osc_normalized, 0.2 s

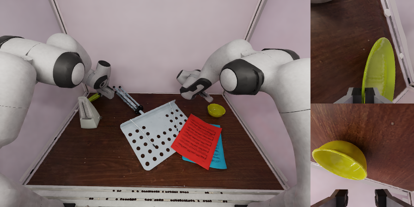R 648 -373 92, -12 -79 -60, 96 6 -28, 33. L 707 414 76, 15 37 -91, 35 84 40, 4. Camera -87 4 652, 77 0 -64, 1 -100 1

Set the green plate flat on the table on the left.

[0.000, 0.000, 0.000, 0.000, 0.000, 0.000, 0.13, -0.015, -0.039, -0.094, -0.041, 0.008, 0.001, 1.00]
